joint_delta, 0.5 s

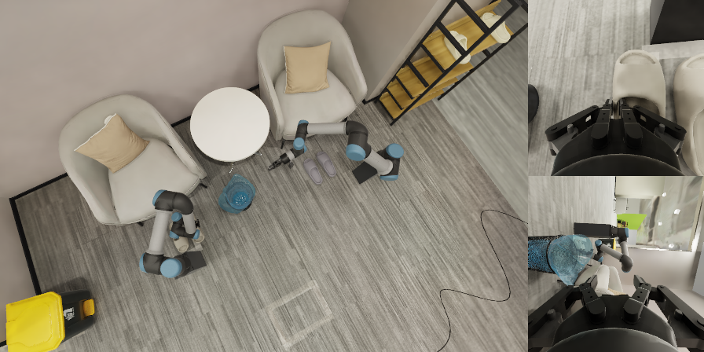R joints -131 -40 69 -25 -316 83, 312 -20 -11, -8 99 -6, -6 5 100, 73. L joints -217 -8 127 -200 -114 -216, 256 700 -496, -35 -24 -91, -5 97 -23, 11. Camera -149 265 1869, 22 -11 -97, -46 -89 0

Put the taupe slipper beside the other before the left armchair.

R500500500500500500499 L506512496492498505489
